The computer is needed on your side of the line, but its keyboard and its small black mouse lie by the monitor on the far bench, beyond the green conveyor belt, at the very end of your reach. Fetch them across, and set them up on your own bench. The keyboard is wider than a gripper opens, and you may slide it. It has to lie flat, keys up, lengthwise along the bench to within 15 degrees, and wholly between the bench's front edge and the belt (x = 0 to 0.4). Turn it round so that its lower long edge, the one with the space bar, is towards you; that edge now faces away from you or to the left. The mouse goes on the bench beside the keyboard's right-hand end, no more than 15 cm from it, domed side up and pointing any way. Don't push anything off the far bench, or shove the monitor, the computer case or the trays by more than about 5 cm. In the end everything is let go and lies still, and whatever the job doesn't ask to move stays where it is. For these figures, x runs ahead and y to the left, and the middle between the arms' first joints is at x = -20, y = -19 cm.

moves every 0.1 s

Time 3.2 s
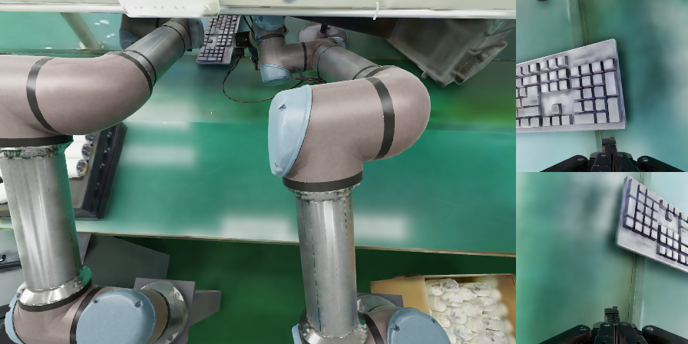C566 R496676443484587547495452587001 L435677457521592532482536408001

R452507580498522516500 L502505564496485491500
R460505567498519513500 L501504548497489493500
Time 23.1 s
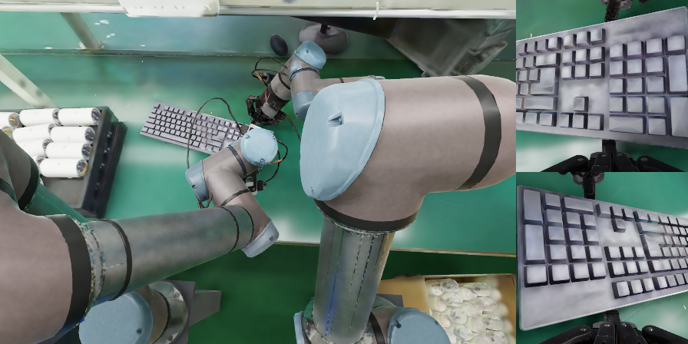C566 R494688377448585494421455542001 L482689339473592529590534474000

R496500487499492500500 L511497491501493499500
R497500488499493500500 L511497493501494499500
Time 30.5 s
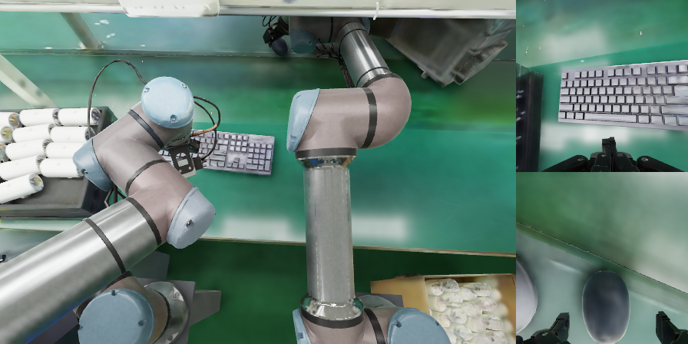C566 R521684471482589542408500462088 L445652334469592524594534493000

R502504507511497505500
R502506507511497505500
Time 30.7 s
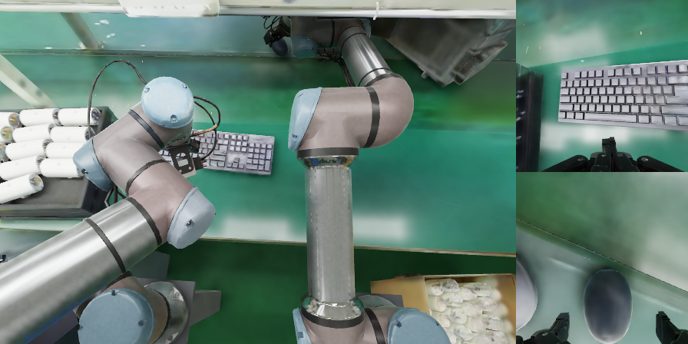C566 R521685472480587545408500461088 L445652334469592524594534493000

R501509508508498504500
R499511508505499502500
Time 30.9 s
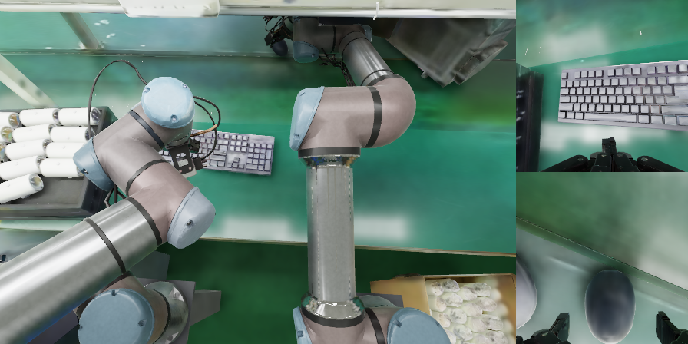C566 R521685472478585548408500460088 L445652334469592524594534493000

R498514508503499501500
R498520508
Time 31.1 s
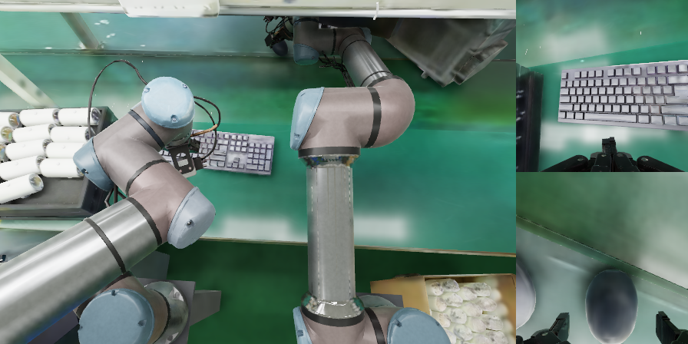C566 R521687474478584550409500459088 L445652334469592524594534493000

R498517508
R498515507
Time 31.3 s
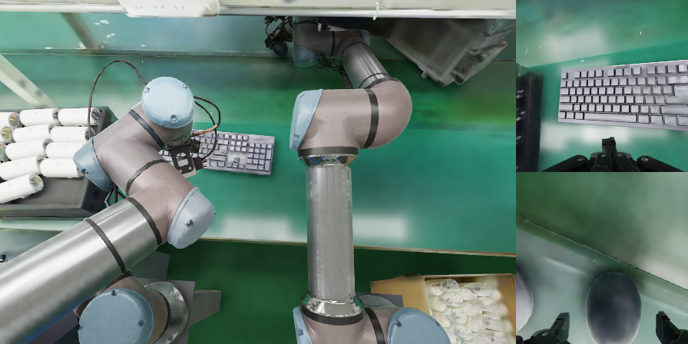C566 R521689475478584550409500459088 L445652334469592524594534493000

R498511505500500500460
R498507503500500500460
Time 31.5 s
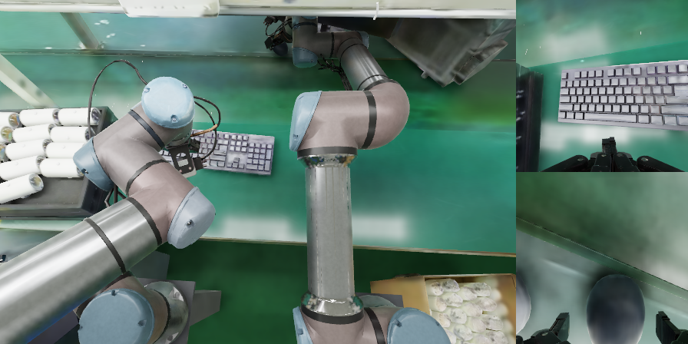C566 R521691475478584550409500459088 L445652334469592524594534493000

R498504502500500500460
R498502501
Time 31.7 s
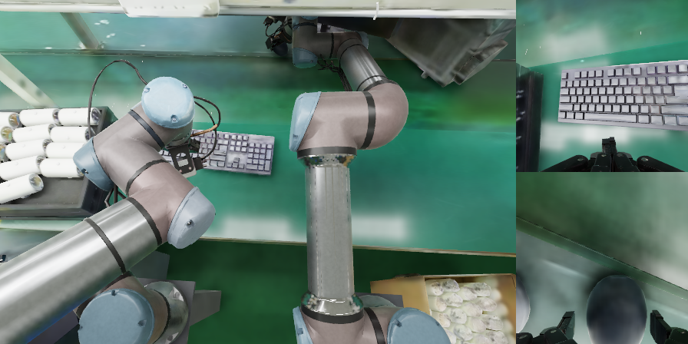C566 R521691476478584550409500459071 L445652334469592524594534493000

R498501500500500500460
R498501500500500500460
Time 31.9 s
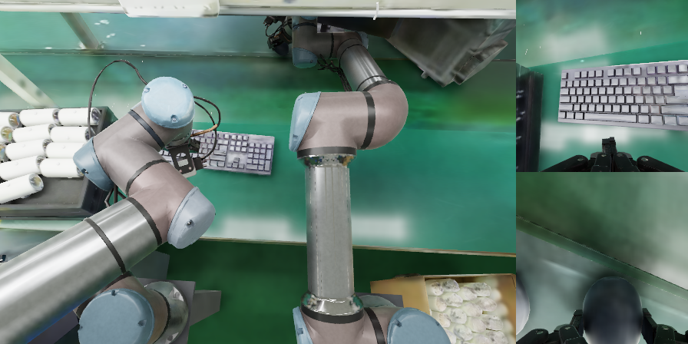C566 R521691476478584550409500459061 L445652334469592524594534493000

R498501499500500500460
R499501499500500500460
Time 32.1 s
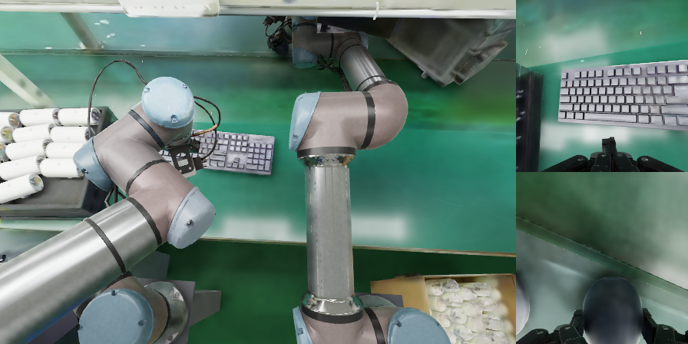C566 R521691476478584550409500459061 L445652334469592524594534493000

R499501499500500500460
hold
